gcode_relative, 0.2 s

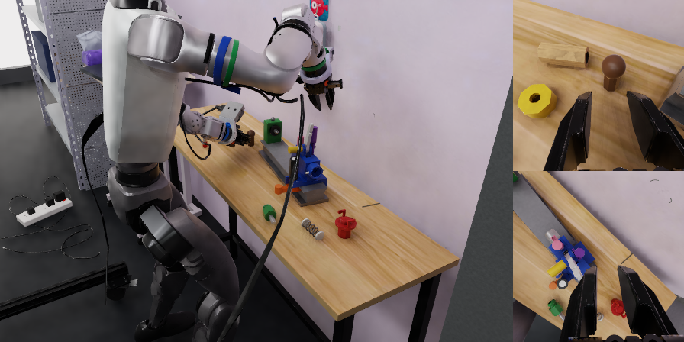R 355 -29 227, 40 24 -88, 78 -59 19, 19. L 259 265 33, 67 55 -50, 63 -77 -1, 32. Camera -87 -875 585, 28 83 -48, 95 -32 0

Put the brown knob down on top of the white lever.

T1 G91 G1 X-5.2 Y-9.0 Z10.0 A0.9 B-10.2 C7.1 S38.7
T2 G91 G1 X0.0 Y0.0 Z0.0 A0.0 B0.0 C0.0 S31.2
